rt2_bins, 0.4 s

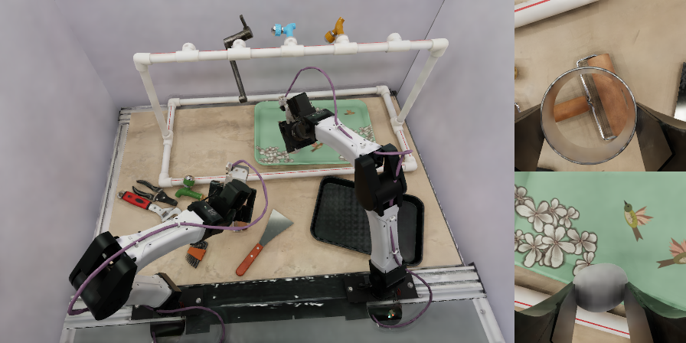R 469 -112 82, 48 17 -86, 33 -94 0, 42. L 259 105 91, 69 -14 -71, -27 -96 -7, 80. Camera -155 42 971, 51 -2 -86, -7 -100 -2

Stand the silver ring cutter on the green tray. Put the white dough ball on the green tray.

0 153 142 112 129 129 133 155 143 126 126 129 130 107 47
